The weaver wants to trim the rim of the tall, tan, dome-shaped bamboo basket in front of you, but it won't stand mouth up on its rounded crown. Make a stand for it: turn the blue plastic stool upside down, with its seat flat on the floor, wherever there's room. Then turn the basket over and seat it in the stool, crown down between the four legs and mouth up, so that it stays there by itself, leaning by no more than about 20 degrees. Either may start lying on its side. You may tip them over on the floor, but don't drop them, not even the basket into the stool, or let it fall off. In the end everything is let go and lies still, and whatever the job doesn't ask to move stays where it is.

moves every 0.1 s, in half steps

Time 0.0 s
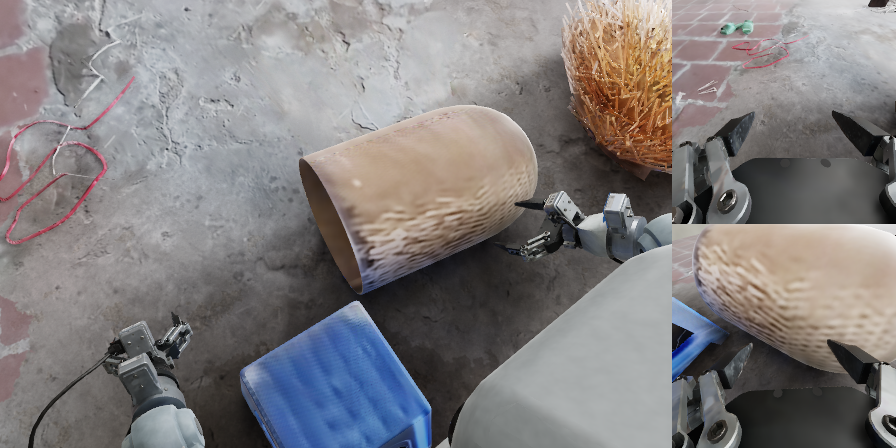C564 R579746371430558541552503585102e646670255 L413745320462559571589501546102e482700184

R489500473510498499487 L518480495508502495500
R476498446519498500487 L535458490517504489500
R468500424519498500490 L543448485519506489500
R476500449514498500500 L528464487512504493500e492482457
R470496459514496500500 L528462490513504492500e485480457
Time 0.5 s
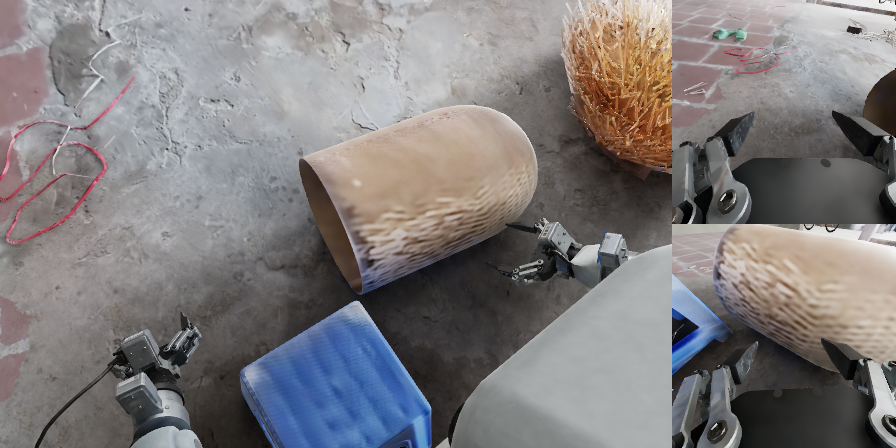C564 R574746360429552548551490586089e643668243 L420736318469553579590488543102e484698177

R462492459520494499500 L540450490517506489500
R452494445522492500500 L548442488520506487500
R471496467512496500500 L525464490512502493500
R469496475512494500500 L526464493510504492500e494484470
R459492475520492499500e502490489 L537450495516506487500e492480464
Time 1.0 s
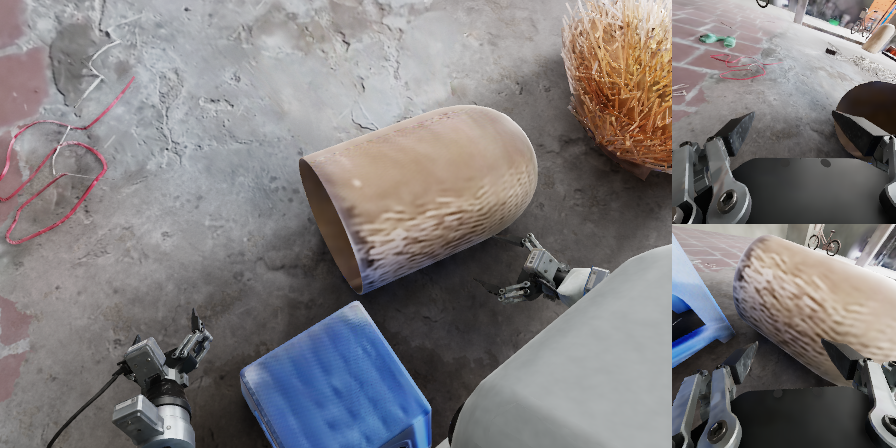C564 R567744352428546551546477586089e639668235 L429726317477545586590475537102e485695169

R447492463520492499500e503486488 L543442492519506489500
R467496474511494498500 L528466494512504493500
R465494480510492499500 L528464494511504490500
R459492483518490498500 L537448498514506485500e499486476
R448492478520488499500e502502504 L543438497517506485500e499482473
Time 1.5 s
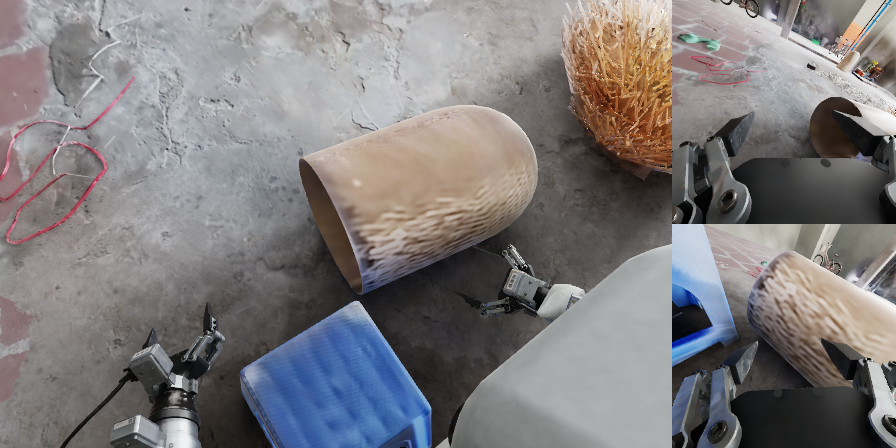C564 R557743346425540553539462584089e638667233 L438714316486535593588461528102e487691163

R465494487512492500500e515494514 L525462498510504492500
R467496485512490500500 L530464498510504492500
R460498484518488498500 L539452502513506487500
R453498484518488498500e503508514 L548440503516506482500e505490484
R471496490510494499500e516496523 L528462501509504489500e493490486
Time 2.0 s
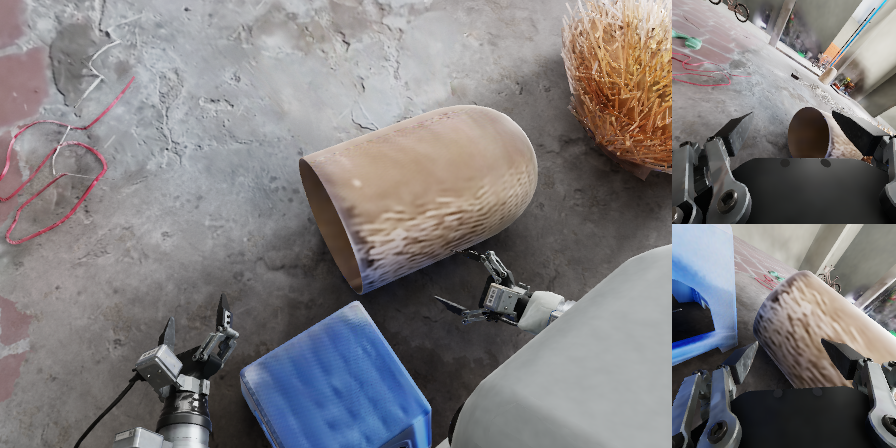C564 R547741343420533551531449580089e639668236 L448701316494524597583448518102e489689160

R470498488510490499500 L531468504507504490500
R464500486516486498500 L545458508511506483500
R457500489518486498500 L556446510513506480500
R474500495510492499500e511504527 L534468506508504488500e491494492
R474500492512490500500e519500534 L537474512504504486500e486496496
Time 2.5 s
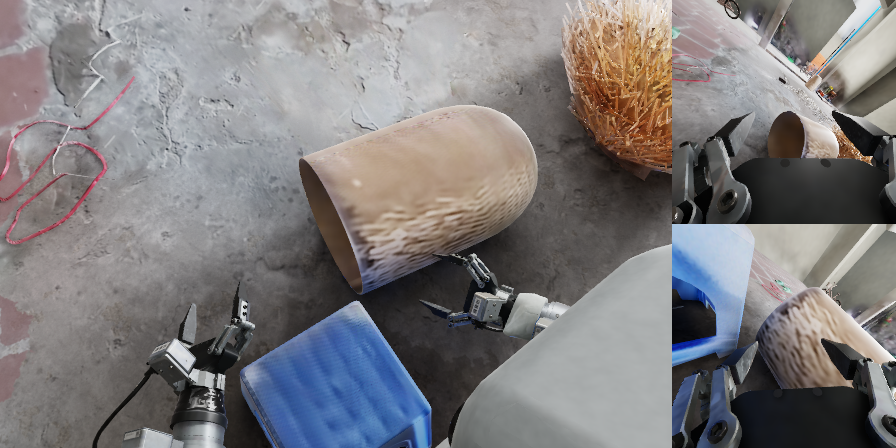C564 R539741341416528547522438576089e640670241 L457692318500517599576436511102e490689159

R468506486517484497500 L553474518504504479500
R462506485516484498500 L561464523506504476500
R462506489520482499500 L535478513504502486500e493502503
R459510485525478498500e509516556 L511490505e471492493
R462516485525476498500e518512571
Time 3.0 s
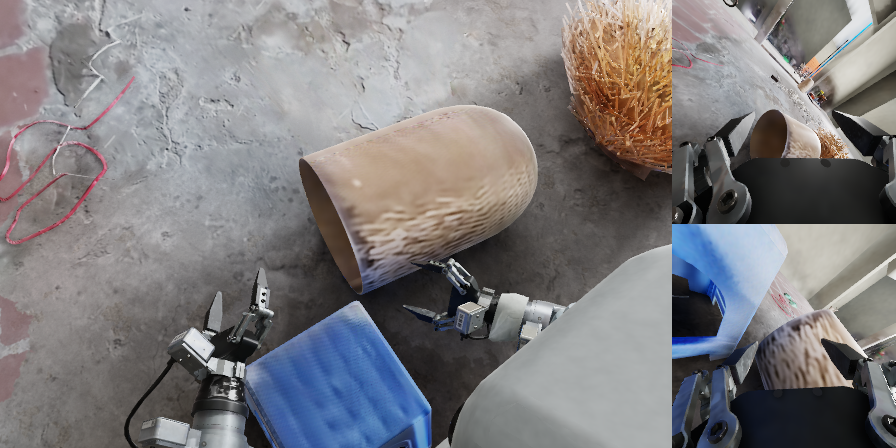C564 R529742337410521537508424564089e641674250 L465687321504514599568427508102e489689160

R467520478525472498500
R470524476524474499500
R477528480524474499500e505512573 Le476492494
R485532479523474498500e512504587 Le471492493
R490538475523472498500
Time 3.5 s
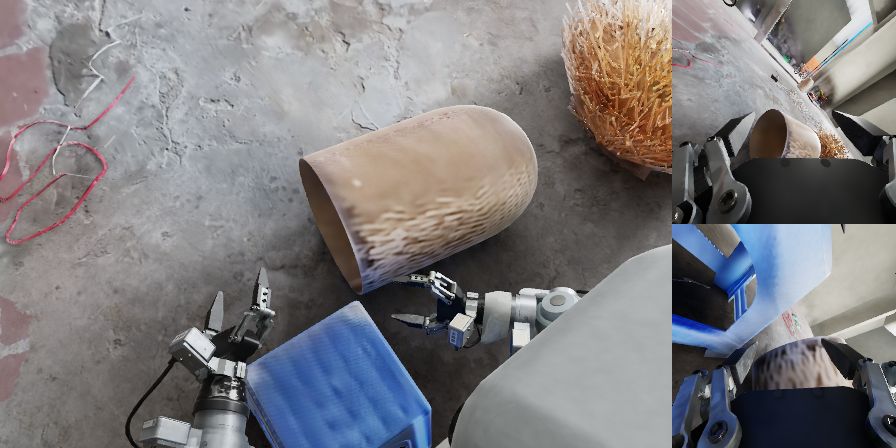C564 R523748331403516518494411545089e642677267 L465687321504514599568427508102e486688159

R493542467522472500500
R500544471522474500500e495506580
R509548472522474500500e498500592
R512556463523470498500 Le479494496
R517560459522470500500 Le479494496
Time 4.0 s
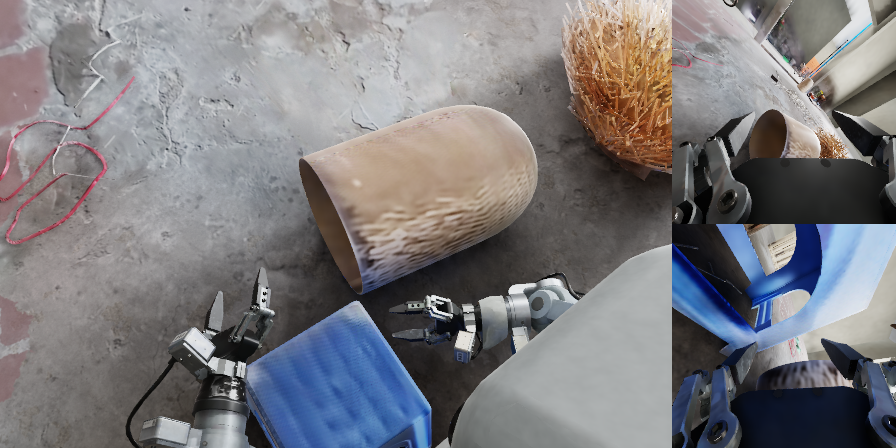C564 R524757323401513498486404524089e640679282 L465687321504514599568427508102e484688158

R524560463521472501500e473512571
R530562465521474501500e472510568
R531560460517476499500
R524548470513482499500
R520536477510488499500
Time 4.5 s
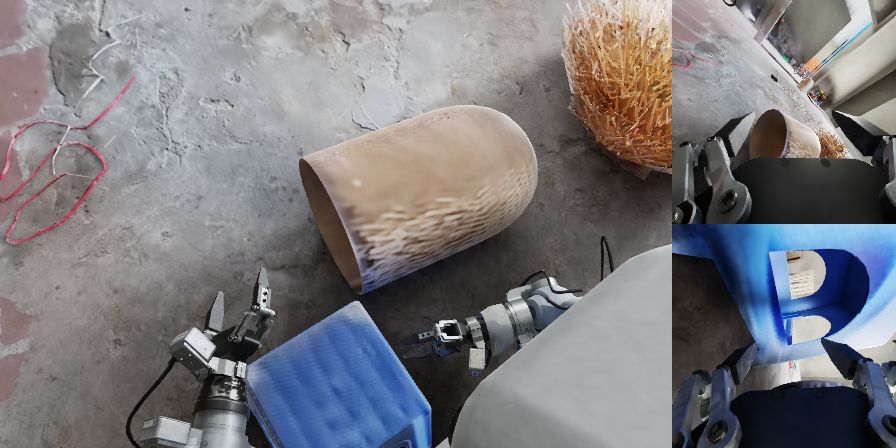C564 R530771313403514478485401503089e632683295 L466687321504514599568427508102e483687158

R518528483509490501500
R516524482506490502500e481506521
R513520487504494501500e484504521
R510518488503494499500 Le489496498
R509514489503494499500 Le488496497
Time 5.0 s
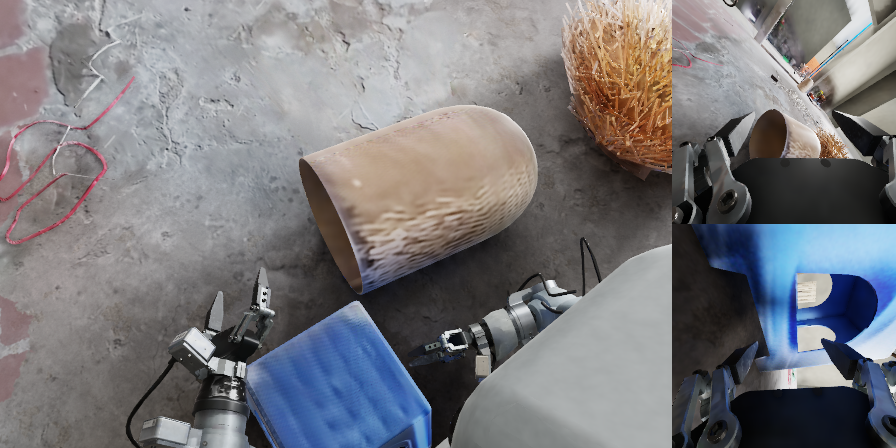C564 R533776310405514473486401497089e629685298 L465687321504514599568427508102e482687158

R507512493
R507510493503496499500
R507512490503496499500
R505510492503496502500
R504506493
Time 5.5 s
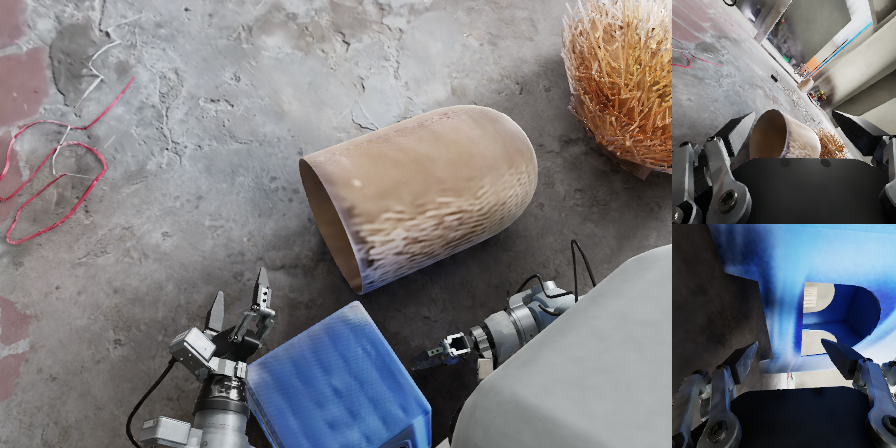C564 R535778308406514470487401494089e627686299 L466687321504514599568427508102e482687158

R501504498
hold
hold
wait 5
R480506487 L514488523492502495500
R461514475500498500500 L528476545483506489500
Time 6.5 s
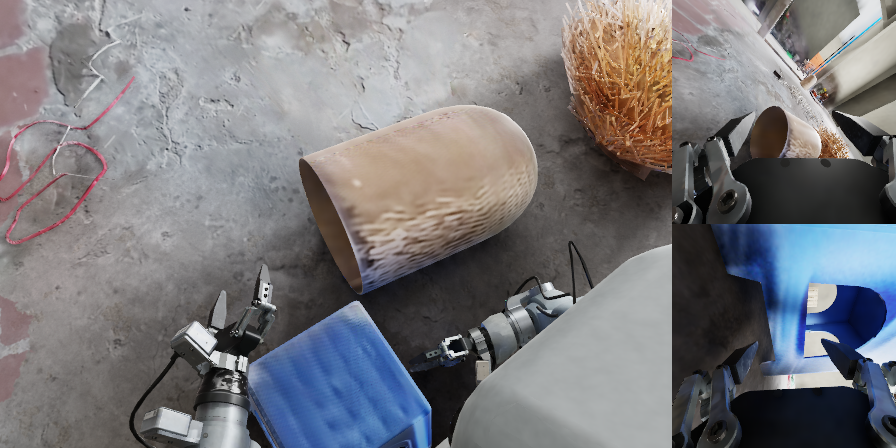C564 R533780306406514469487401494089e625687299 L467688323505520598566425512102e480689161

R449512472 L534454553488506490500
R456508483 L527458546491504492500e448526569
R464506489 L525468538494504491500e435510553
R480502494 L515482521
R483500494 L512486518497504498500
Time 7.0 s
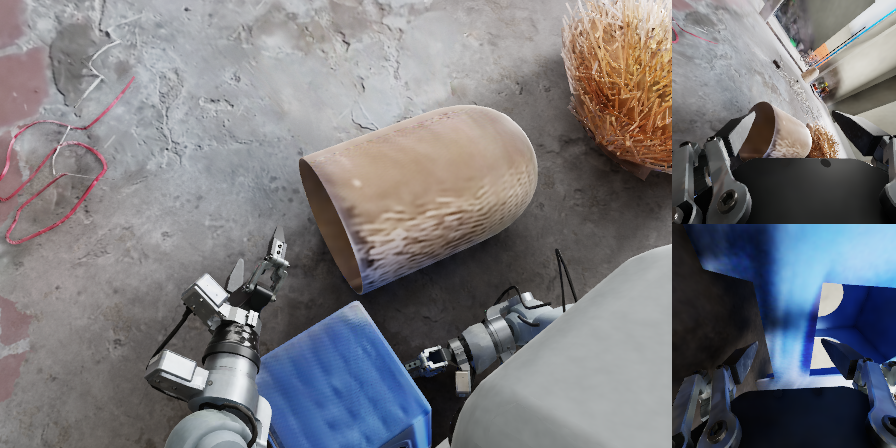C564 R524782302406514469487401494089e621690297 L473681332510527596560422516102e471695176

R483502496 L511490517495502497500e451496528
R480502494 L510484518497502498500e440490526
R483502496 L510492514496504499500
R488502497 L508492513497502498500
R491502496 L507494512e466492519
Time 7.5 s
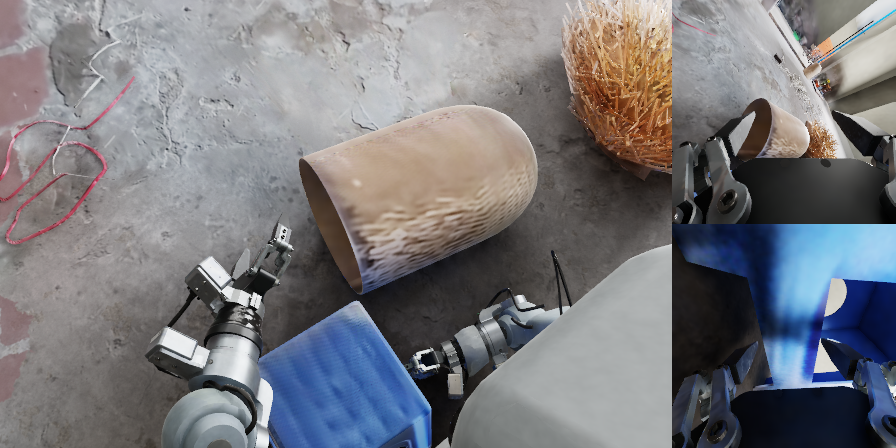C564 R521782301406514469487401493089e620691296 L475679336512530595558421518102e464695182

R489502495 L508492513498502496500e457488518
R486500496 L507496512
R489500498e496498509 L503496509498500499500
R496500499e501498510 L502498504
Le483494503
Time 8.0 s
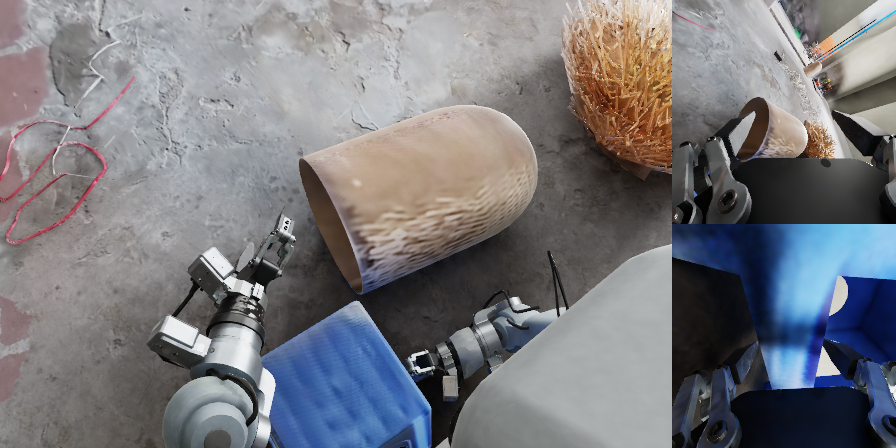C564 R518782300406514468488401494089e619691297 L476678338513532594557420519102e459694185

Le484492502
hold
hold
hold
hold
hold
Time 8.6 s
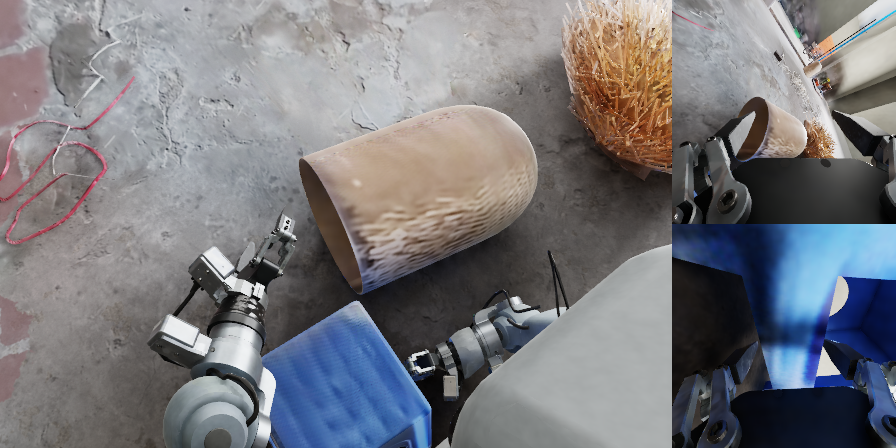C564 R519782301406514468487401494089e619691297 L476678338513532594557420519102e457693185

R500500500500500500460
R500500500500500500460
R500500500500500500460
R500508500501500496460
R500508500501500496460
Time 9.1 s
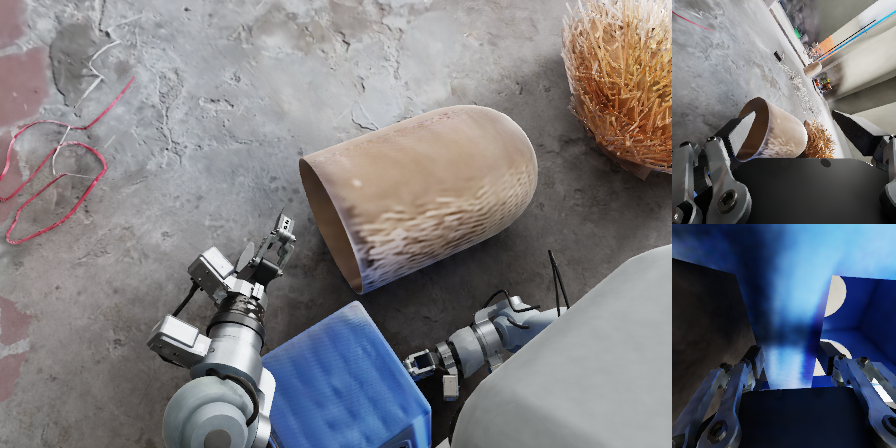C564 R518781301406513468488401494062e620691297 L476678338513532594557420519102e457693185

R503506499501500498460
R502506501
R502506501
R503506499
R503506499
R503506499
R502506501
R502506501
R503506499
R503506499
R503506499
R502506501
R502506501
R503506499
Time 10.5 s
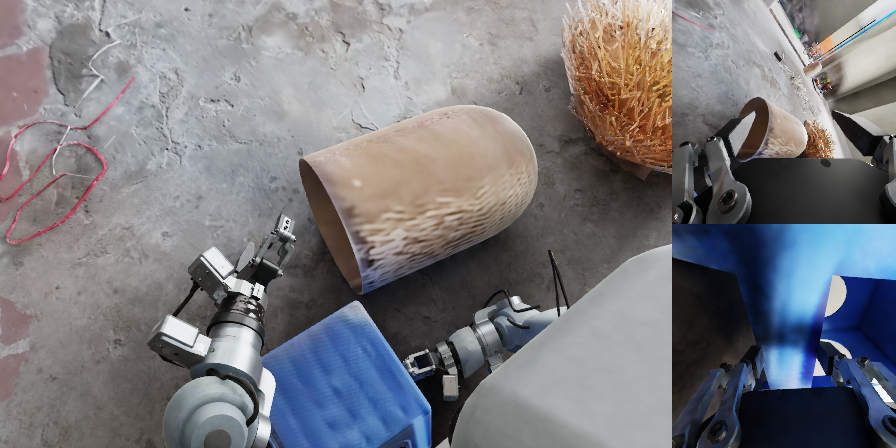C564 R518781301406513468488401494061e620691297 L476678338513532594557420519102e457693185

R482486502493506493490
R462464504484510487490
R440444504476514489490
R428436503472516491490
R424436503471518493490
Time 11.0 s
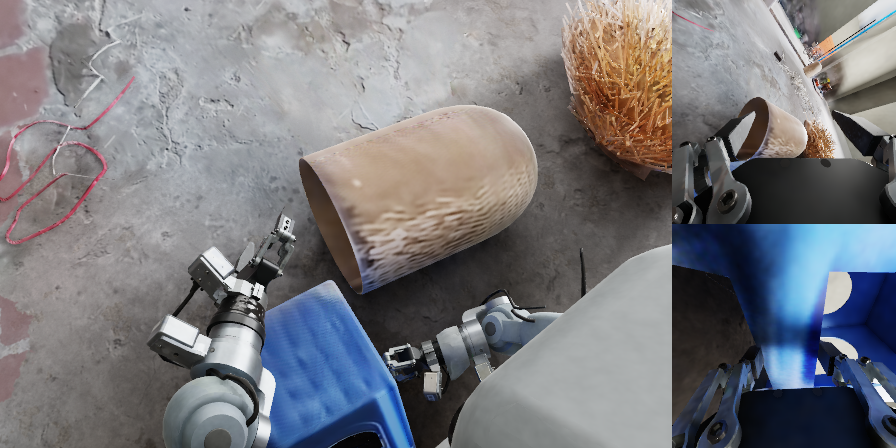C564 R510776302405521475476404511063e627688293 L476678338513532594557420519102e457693185

R424438507471518493490e514492493
R424440507470518495490e507494504
R427444505473516494490
R430448502472516496490
R430450505471516498490
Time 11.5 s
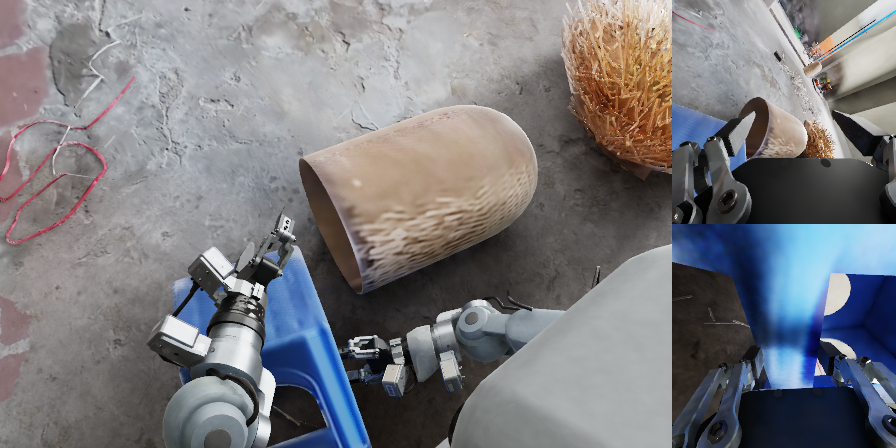C564 R492766303405526485470415544062e628688290 L476678338513532594557420519102e457693185

R431454510469516496490e486508507
R433456511469516496490e484508513
R435462508471514498490
R437468502469514499490
R437470504469514499490
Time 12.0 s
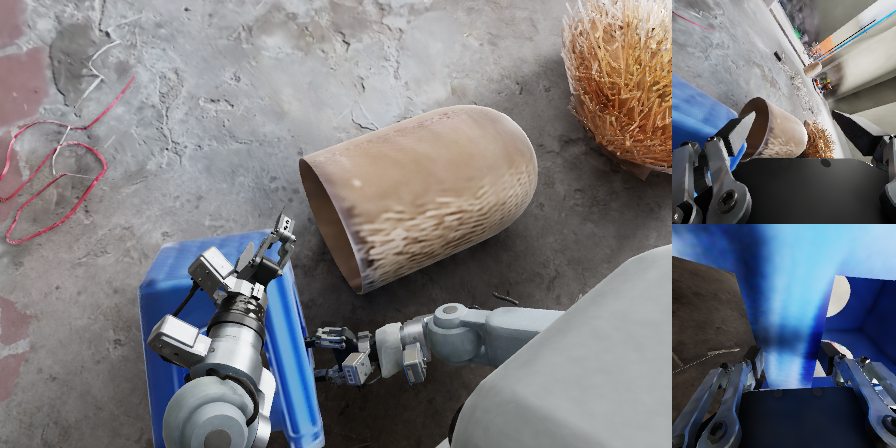C564 R477760306405529491474434570062e623691289 L476678338513532594557420519102e457693185

R440472508468514498490
R442474512468514501490
R443478511468514501490
R445482514468514501490
R446484517469514504490
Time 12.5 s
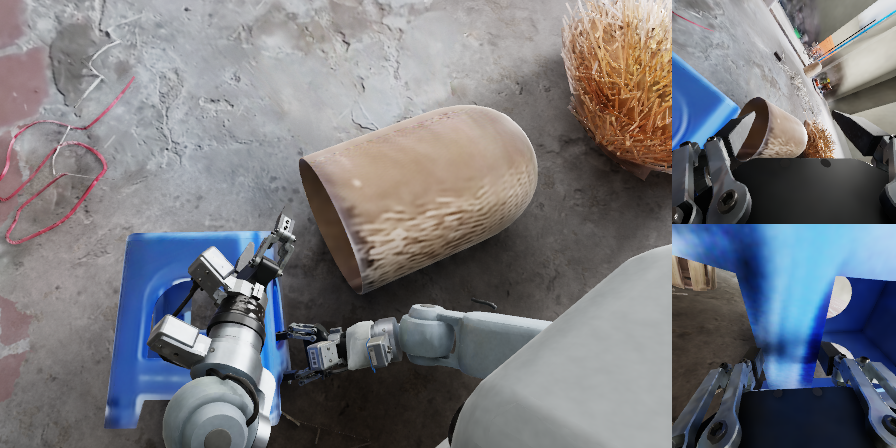C564 R464758307405529494482460590062e614697286 L476678338513532594557420519102e457693185

R449488517469514504490
R450492518467514503490
R453496517466514504490
R455498518468514505490
R457498518468512505490
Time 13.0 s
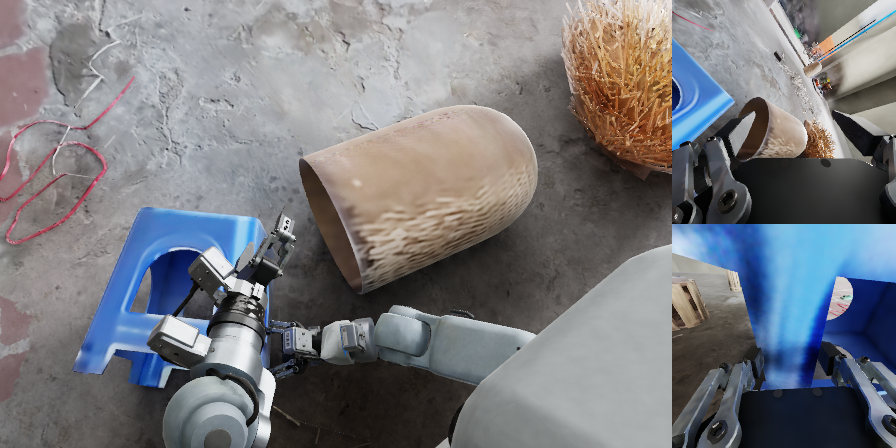C564 R454759309404527496493491599062e603701283 L476678338513532594557420519102e457693185

R458496520468512505490
R460498521468512505490
R461502520468512508490e461508513
R465486520468512508490e472504517
R465470518470510506490
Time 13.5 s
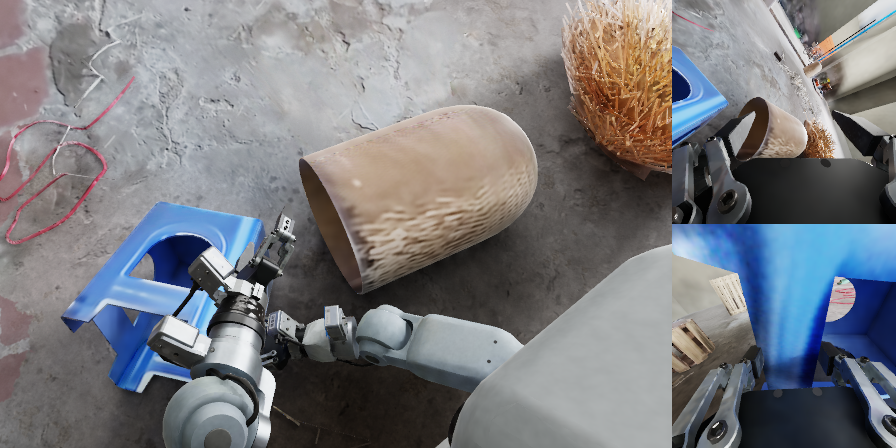C564 R445759313402522498503522598062e594703283 L476678338513532594557420519102e457693185

R465450518467510507490
R469440518467510510490
R472432517468510513490e495500508
R473434511466508511490e497500512
R475440505467504510490
